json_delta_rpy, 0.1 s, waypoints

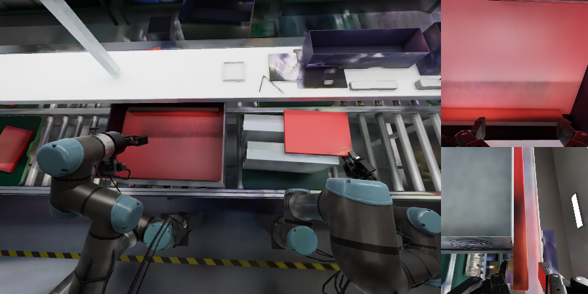R 350 -514 276, 92 38 -1, 1 -1 100, 43. L 379 364 424, 48 1 -88, 0 100 2, 88. Camera 152 -4 1039, 29 6 -95, 2 -100 -5

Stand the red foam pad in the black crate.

{"right": {"position": {"x": 5.8, "y": 2.8, "z": 0.0}, "rotation": {"roll": -0.2, "pitch": 0.3, "yaw": 0.1}, "grip": 0.48}}
